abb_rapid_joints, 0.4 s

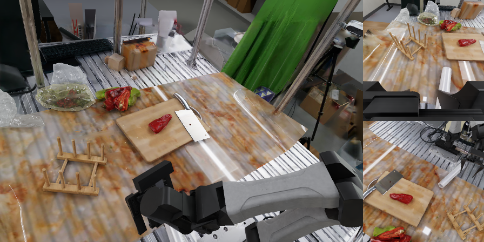R joints 56 80 43 -18 34 36, 238 215 100, 74 8 -66, 13 -99 2, 74. Camera 33 419 726, 49 -54 -69, -55 -80 23
MoveAbsJ [55.6,79.7,43.3,-17.6,34.4,36.2], vmax, fine, tool0;
g_MoveTo 74.0;

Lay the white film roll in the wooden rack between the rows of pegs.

MoveAbsJ [66.6,75.5,37.9,-32.9,49.6,62.9], vmax, fine, tool0;
